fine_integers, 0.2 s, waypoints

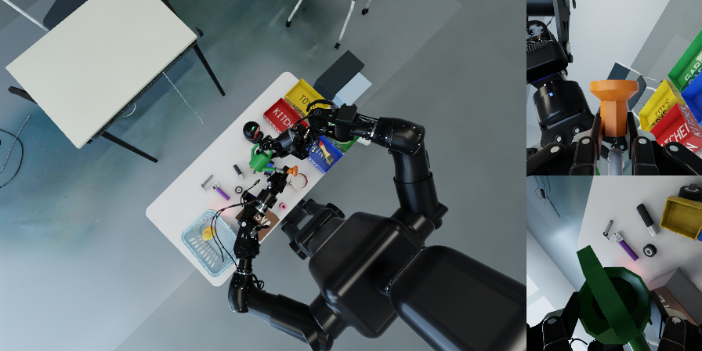R 496 -48 289, 28 71 -65, -64 -37 -68, 69. L 383 -64 318, 17 -99 -2, -44 -6 -90, 25. Camera 385 66 1047, 7 -7 -100, -71 -71 0
49618,-4781,28855,-20732,9366,531,6871,38284,-6378,31838,6504,-20062,20496,2510

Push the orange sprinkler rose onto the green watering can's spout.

49616,-4789,28848,-20735,9385,527,2732,38792,-6048,31627,6329,-20022,20550,0
